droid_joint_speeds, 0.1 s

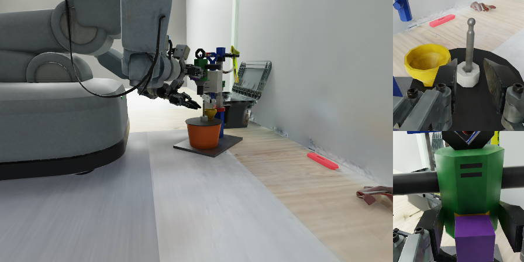R joints -19 38 -95 107 25 39 49, 317 -28 290, 72 69 -13, 69 -72 0, 50. L joints 90 -70 -11 -90 -1 -17 22, 315 12 161, 66 -69 -30, -73 -69 0, 26. Camera 107 -903 331, 21 94 -27, 98 -22 0

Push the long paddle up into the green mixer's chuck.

[0.02, 0.03, 0.02, 0.00, 0.04, -0.02, -0.03, 0.91, -0.07, -0.04, 0.03, 0.09, 0.02, -0.03, 0.00, 0.79]
